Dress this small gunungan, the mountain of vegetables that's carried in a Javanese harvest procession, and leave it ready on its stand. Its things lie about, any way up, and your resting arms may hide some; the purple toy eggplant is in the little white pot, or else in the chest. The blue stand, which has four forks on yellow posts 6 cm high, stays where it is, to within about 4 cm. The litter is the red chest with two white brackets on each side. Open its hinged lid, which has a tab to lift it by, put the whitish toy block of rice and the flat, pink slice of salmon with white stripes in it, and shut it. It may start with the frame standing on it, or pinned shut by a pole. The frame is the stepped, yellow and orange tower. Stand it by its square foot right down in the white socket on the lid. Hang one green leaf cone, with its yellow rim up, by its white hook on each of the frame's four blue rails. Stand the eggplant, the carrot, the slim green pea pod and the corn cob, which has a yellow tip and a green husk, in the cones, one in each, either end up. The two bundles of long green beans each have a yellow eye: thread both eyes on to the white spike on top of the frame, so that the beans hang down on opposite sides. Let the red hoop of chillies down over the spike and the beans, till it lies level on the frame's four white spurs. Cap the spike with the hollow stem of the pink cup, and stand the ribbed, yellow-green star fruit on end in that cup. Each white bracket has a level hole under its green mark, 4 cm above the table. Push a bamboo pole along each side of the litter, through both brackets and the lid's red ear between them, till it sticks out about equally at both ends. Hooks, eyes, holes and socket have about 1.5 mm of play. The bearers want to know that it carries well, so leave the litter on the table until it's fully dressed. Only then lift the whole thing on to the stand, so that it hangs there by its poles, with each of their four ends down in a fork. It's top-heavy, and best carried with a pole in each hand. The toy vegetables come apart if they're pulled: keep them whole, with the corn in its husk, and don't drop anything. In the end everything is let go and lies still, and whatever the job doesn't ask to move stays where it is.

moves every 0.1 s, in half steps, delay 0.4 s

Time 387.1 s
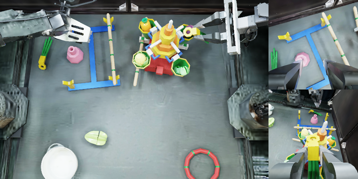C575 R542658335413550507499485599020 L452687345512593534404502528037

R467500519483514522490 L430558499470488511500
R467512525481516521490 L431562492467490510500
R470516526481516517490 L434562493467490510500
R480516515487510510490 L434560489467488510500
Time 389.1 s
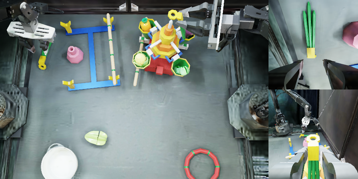C575 R531653342405526518519502598020 L415712339497598478401500514037

L495512498496496500500
L497512497
L497510499496496502500
L497510499496496502500
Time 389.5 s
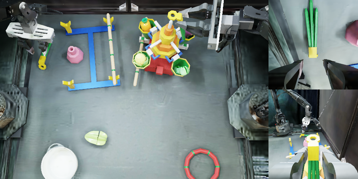C575 R531653341405526518519502598020 L414712338497597476401500513037

L497510499
L497510499
L497510499
L497510499
L497508499
L498506501
L498504501
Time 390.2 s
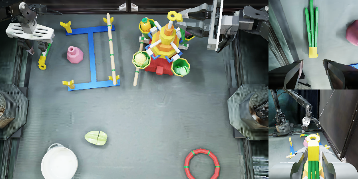C575 R531654341405526517518502598020 L414713338497597476401500513037

hold
hold
hold
R500506500499502498490
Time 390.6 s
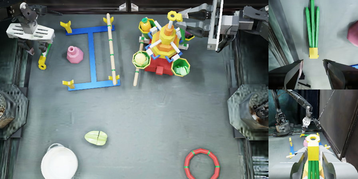C575 R531654341405526517518502598020 L413714338497597475401500513037

R502510499
R502514499498500496490
R502514499
R502514499498500496490
R502516499498502494490
R502514499
R503510501
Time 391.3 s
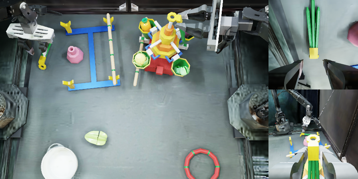C575 R531655341405527517518502598020 L413714338497597474401500512037

R500504500
hold
R503504501
hold
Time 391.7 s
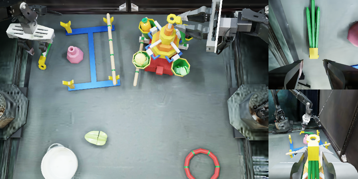C575 R531657341406529518519501598020 L413714338497597474401500512037

hold
R501504502
R501504502
hold
R501504502
R501508502
R503512501
R501516502
R501514502
R501512502501500497490
R501512502
R501514502
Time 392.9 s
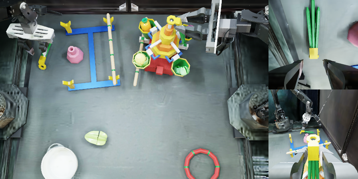C575 R531659341406529517519502598020 L413714338497597474401500512037

R501510502
R501508502
R501508502
R501506502
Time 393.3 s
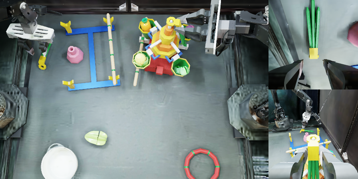C575 R531660341406530517519502598020 L413714338497597474401500512037

R501504502
hold
hold
hold
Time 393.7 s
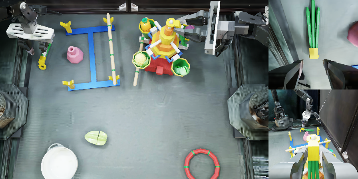C575 R531662341406531517519502598020 L413714338497597474401500512037

hold
R501508502
R501514502
R500516500499502498490
R500510500
